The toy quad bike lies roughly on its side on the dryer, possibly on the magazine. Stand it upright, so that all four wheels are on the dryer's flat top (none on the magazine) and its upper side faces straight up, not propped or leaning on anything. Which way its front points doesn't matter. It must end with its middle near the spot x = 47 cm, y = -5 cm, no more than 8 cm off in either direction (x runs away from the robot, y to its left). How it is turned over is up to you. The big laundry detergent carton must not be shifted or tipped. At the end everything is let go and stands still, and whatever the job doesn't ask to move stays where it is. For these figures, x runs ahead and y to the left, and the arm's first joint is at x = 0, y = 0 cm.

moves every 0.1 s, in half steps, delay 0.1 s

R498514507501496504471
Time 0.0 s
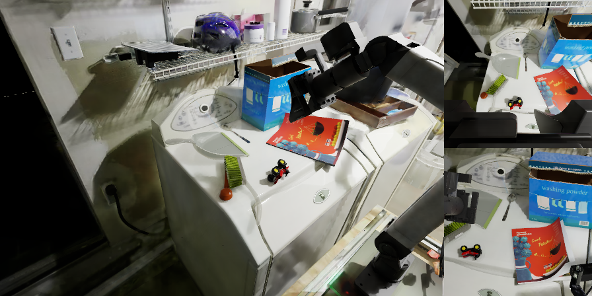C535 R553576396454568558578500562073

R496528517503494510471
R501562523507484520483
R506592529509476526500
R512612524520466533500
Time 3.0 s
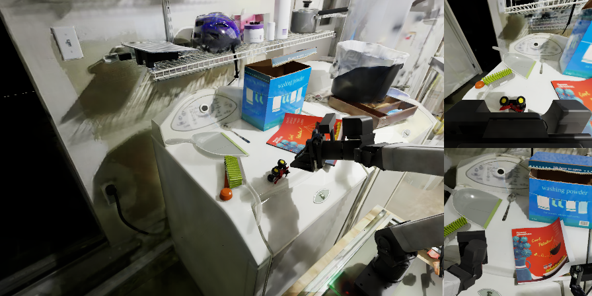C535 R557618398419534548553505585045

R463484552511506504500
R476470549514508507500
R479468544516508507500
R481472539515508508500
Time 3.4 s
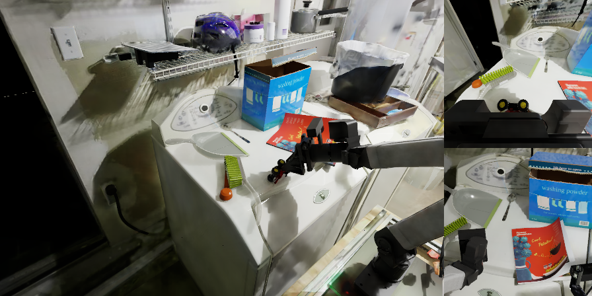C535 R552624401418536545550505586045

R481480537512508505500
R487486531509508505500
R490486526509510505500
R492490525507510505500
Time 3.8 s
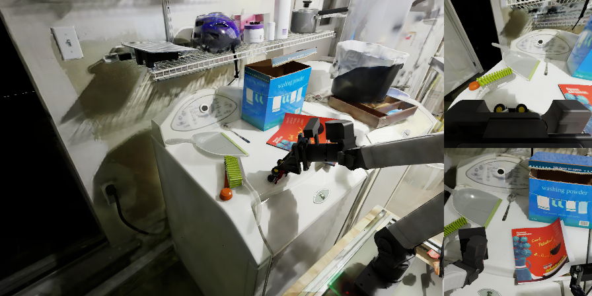C535 R549625403418534546550503587045

R494492521507508505500
R497500515503508503500
R499504514503508503500
R499502511503508503500
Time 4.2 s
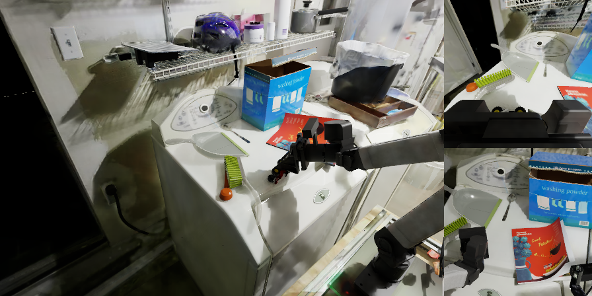C535 R549625405418532547550502587045

R499498511503508503500
R501498510501508502500
R501498510501508502500
R501498510501508502500
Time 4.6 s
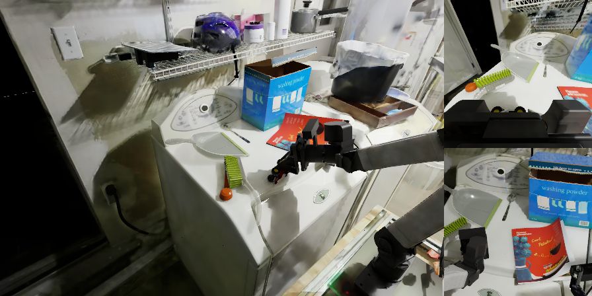C535 R548625405418531547550502586045

R501498510500506500500
R501498507
R501498504
R501498504
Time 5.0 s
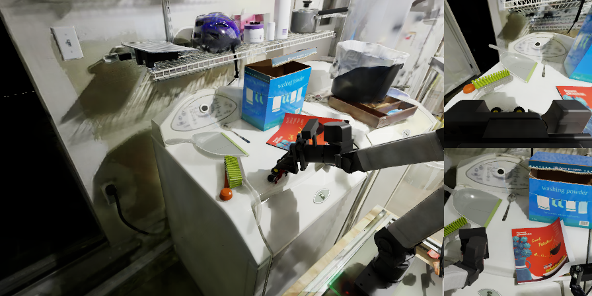C535 R548625406419531549552502585045

R501498504
R500498503
R500498503
hold
R500498503
R500498503
R500496503
hold
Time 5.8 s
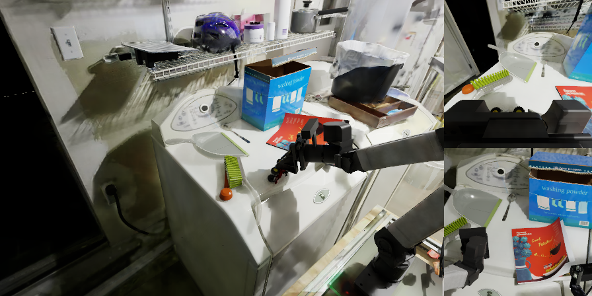C535 R548625406419531550553502585045

hold
hold
hold
hold
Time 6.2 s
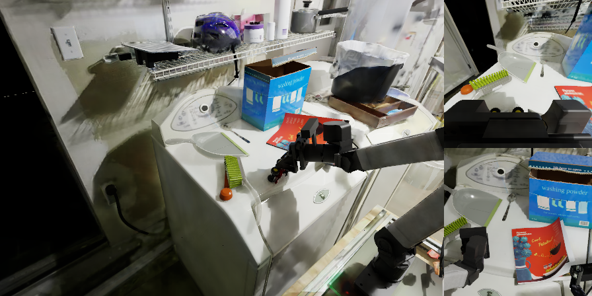C535 R548625407420531551554501584045

hold
R500498497501498502492
R499498498501500502492
R499498498501500502483
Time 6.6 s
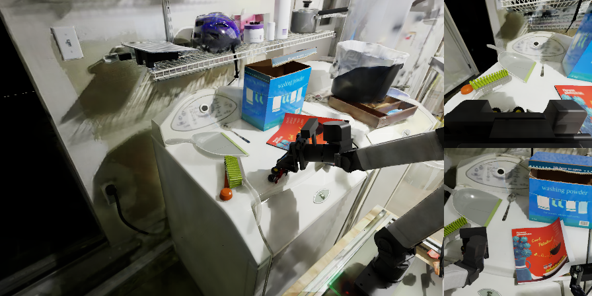C535 R549625406420532550554502584036

R502498499501500502483
R500498500501500502483
R500498500501500502484
R500498500501500502484
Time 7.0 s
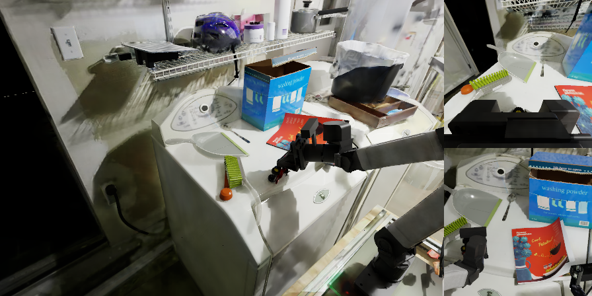C535 R548625406420532550554502584025

R500498500501500502492
R502500499501500502492
R500498500501500502492
hold
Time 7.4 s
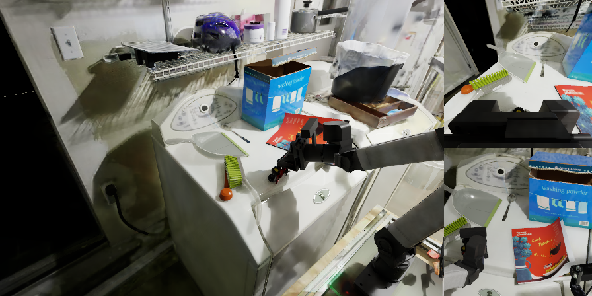C535 R548625406420532550554502584025

hold
hold
hold
hold
R503486495496500501490
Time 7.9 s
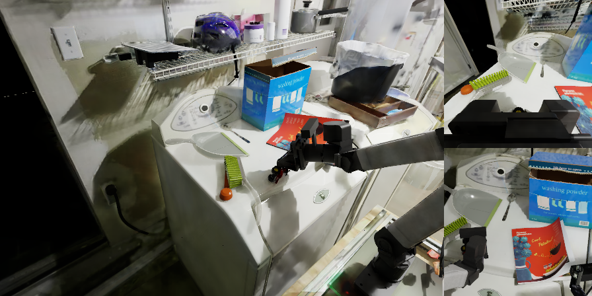C535 R548625407420531551554501584025

R506472492488502502490
R508460491474508503490
R509450495461512506490
R510454502452516508490
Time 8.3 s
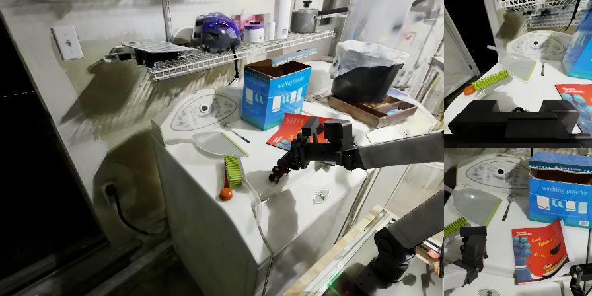C535 R549623406420533550555506583025

R514470498444518508490
R512490490438520507490
R510504487434520505490
R508512488431520505490
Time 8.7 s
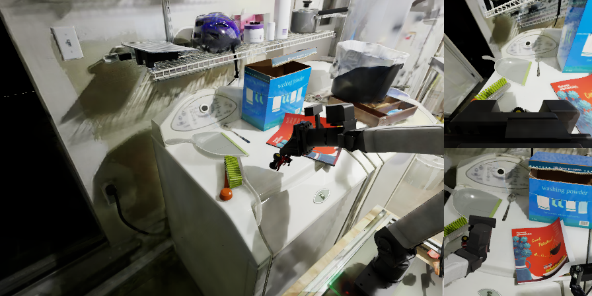C535 R550615408423538551561524575025

R509516492431522505490
R512516493433524504490
R511514494434526505490
R509512495436526504490
